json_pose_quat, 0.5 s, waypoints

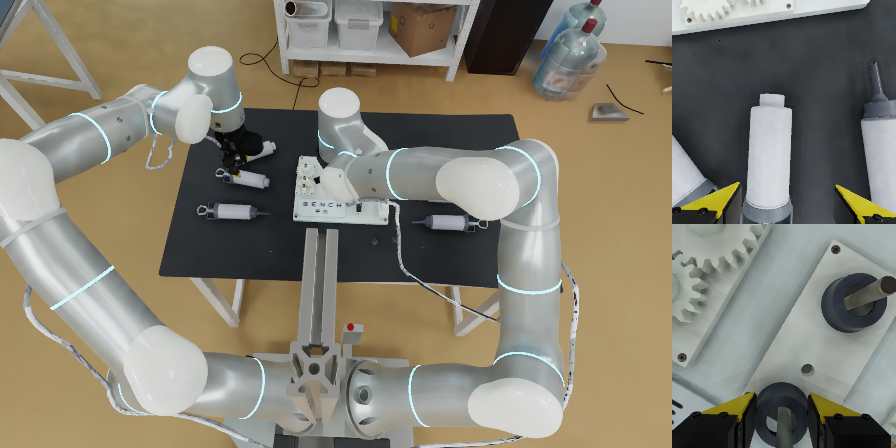R 599 24 34, 0 1 -100, 50 -87 0, 32. L 619 316 107, 0 0 -100, -98 17 0, 58. Camera -95 20 1034, 49 0 -87, 4 -100 3
{"right": {"position": [0.599, 0.024, 0.034], "rotation": [0.003, -0.966, -0.259, -0.002], "gripper": 0.032}, "left": {"position": [0.619, 0.316, 0.107], "rotation": [0.000, 0.642, -0.766, -0.002], "gripper": 0.058}}

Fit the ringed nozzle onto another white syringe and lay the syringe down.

{"right": {"position": [0.596, 0.023, 0.077], "gripper": 0.020}, "left": {"position": [0.636, 0.311, 0.092], "rotation": [0.000, 0.638, -0.770, -0.002]}}
